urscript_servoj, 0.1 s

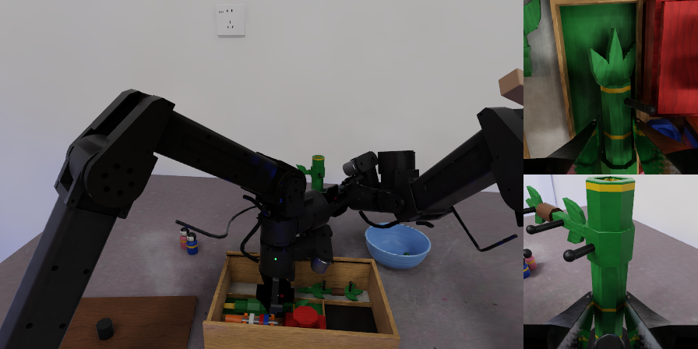R joints 17 121 78 26 -39 -12, 518 -35 145, 53 81 -26, 84 -55 -1, 24. L joints -43 121 90 -57 -4 43, 302 37 24, 4 3 -100, -100 -7 -4, 27. Camera -195 -17 478, 92 14 -38, 15 -99 0
servoj([0.2973, 2.1130, 1.3657, 0.4463, -0.6756, -0.2105]) # right
rq_move(186) # right
servoj([-0.7550, 2.1051, 1.5626, -0.9937, -0.0625, 0.7534]) # left
rq_move(178) # left

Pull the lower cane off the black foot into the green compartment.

rq_move(216) # right
servoj([-0.7590, 2.0857, 1.6100, -1.0647, -0.0609, 0.7500]) # left
rq_move(181) # left
